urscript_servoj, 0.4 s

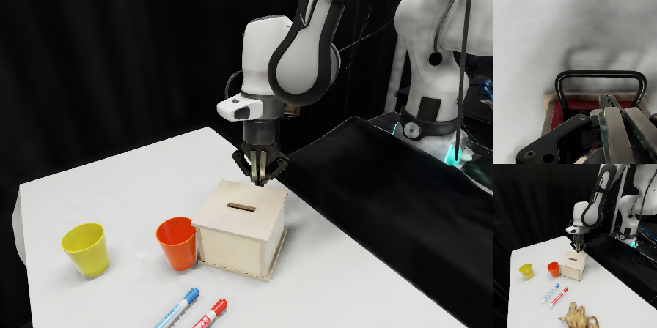R joints 0 8 -13 -155 41 166 -91, 397 -117 86, 12 9 -99, -63 78 0, 0. Camera 712 376 527, -42 -73 -54, -85 52 -5
servoj([0.0007, 0.1367, -0.2185, -2.7008, 0.7206, 2.8938, -1.5815])
rq_move(254)

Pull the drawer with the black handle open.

servoj([-0.0701, 0.2748, -0.0998, -2.6295, 0.9704, 2.9510, -1.7874])
